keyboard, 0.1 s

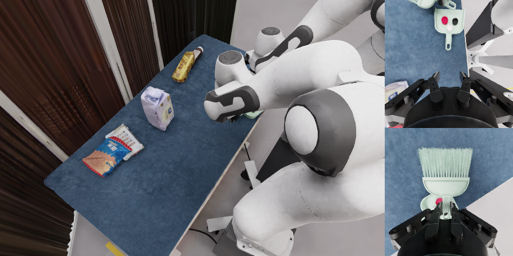R 292 856 784, 0 100 0, 95 0 32, 20. L 136 781 578, 8 99 9, 75 0 -67, 55. Camera 936, 0 83 55, 100 0 0

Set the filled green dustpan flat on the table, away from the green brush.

R> d6 w5 e1 x20 L> d3 f3 w4
